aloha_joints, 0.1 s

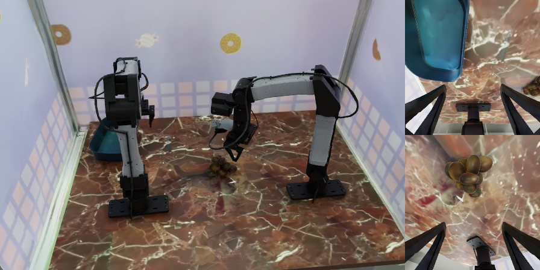R joints 65 94 75 -73 0 10, 122 -55 126, -1 -3 -100, 82 -58 0, 97. L joints 0 94 80 -78 0 0, 284 309 146, -2 0 -100, -1 -100 0, 97. Camera -772 191 944, 77 -10 -63, -12 -99 0
[-0.007, 1.633, 1.396, -1.354, -0.003, 0.002, 0.98, 1.131, 1.644, 1.315, -1.275, 0.000, 0.171, 0.98]

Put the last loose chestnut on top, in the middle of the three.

[-0.007, 1.633, 1.396, -1.354, -0.003, 0.002, 1.00, 1.129, 1.622, 1.289, -1.251, 0.000, 0.169, 1.00]
